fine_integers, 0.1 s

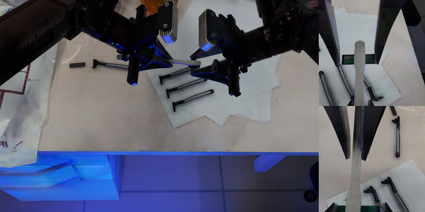R 362 -110 148, 5 76 -64, 100 -7 0, 37. L 366 -48 159, -6 -79 -62, -100 10 -2, 10. Camera -1 -1 697, 44 -5 -89, -1 -100 5
36174,-11032,14768,-17724,-16486,-8257,3712,36556,-4805,15887,15801,-17609,7974,952

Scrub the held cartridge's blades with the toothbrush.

36174,-11032,14768,-17724,-16486,-8257,0,35484,-4623,15398,15994,-17671,7921,0
